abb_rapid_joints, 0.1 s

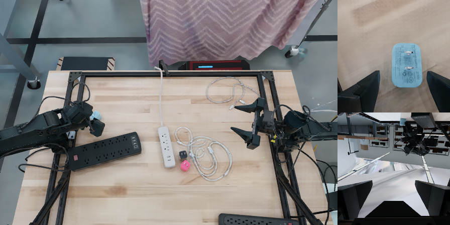R joints 2 1 1 3 17 -4, 43 -224 210, 26 96 6, -96 27 -5, 80. L joints 30 27 10 -42 -18 -27, 122 351 35, 51 -27 -82, -48 -88 0, 51. Camera -327 31 1037, 43 -1 -90, -1 -100 1
T_ROB_R: MoveAbsJ [1.9,1.3,1.3,3.4,17.4,-3.8], vmax, fine, tool0;
T_ROB_R: g_MoveTo 79.8;
T_ROB_L: MoveAbsJ [29.7,27.2,9.5,-41.6,-18.0,-26.6], vmax, fine, tool0;
T_ROB_L: g_MoveTo 50.6;

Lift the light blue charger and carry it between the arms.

T_ROB_L: MoveAbsJ [32.1,29.6,6.5,-35.7,-16.2,-24.2], vmax, fine, tool0;
T_ROB_L: g_MoveTo 46.5;
